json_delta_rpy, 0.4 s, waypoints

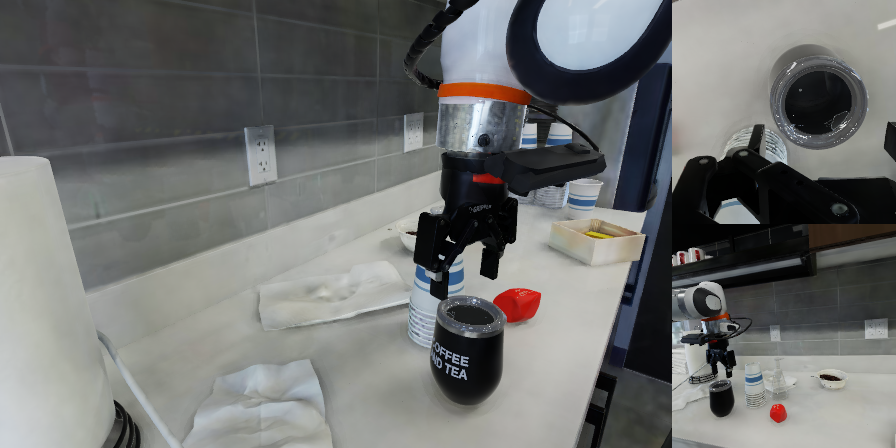R 334 150 147, 0 0 -100, 8 100 0, 88. Camera 86 534 373, 76 -58 -31, -61 -79 -2

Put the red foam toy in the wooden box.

{"arm": {"position": {"x": 13.4, "y": -156.9, "z": 16.1}, "rotation": {"roll": -0.1, "pitch": 0.0, "yaw": 0.7}}}
